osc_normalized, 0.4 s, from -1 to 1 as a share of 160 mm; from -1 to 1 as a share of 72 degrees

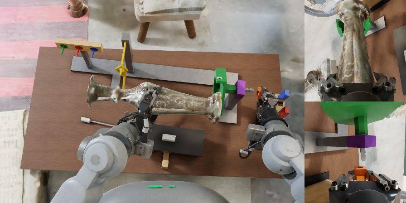R 498 -307 303, 78 -7 -62, 62 -4 79, 28. L 430 27 387, 67 -39 -63, -65 9 -76, 88. Camera 135 35 1289, 31 1 -95, 4 -100 0

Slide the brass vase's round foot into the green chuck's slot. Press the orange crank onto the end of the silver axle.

[0.000, 0.000, 0.000, 0.000, 0.000, 0.000, 1.00, 0.016, -0.010, -0.026, 0.000, 0.000, 0.000, 0.04]
